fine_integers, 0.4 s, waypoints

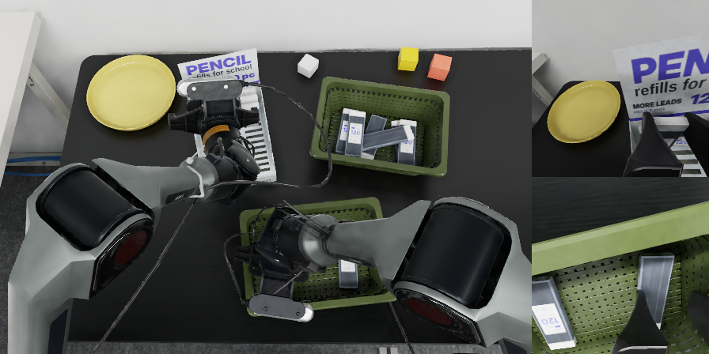R 200 4 36, 9 5 -100, 16 98 6, 43. L 475 115 149, 88 22 -42, 16 -97 -19, 31. Camera -3 0 847, 42 2 -91, -2 -100 -4
20036,413,3627,2531,30478,802,4290,47537,11464,14894,-24565,-496,-15348,3122

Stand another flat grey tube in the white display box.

19908,-69,1825,2429,30445,612,4266,47881,11440,14264,-24696,-673,-15488,2014
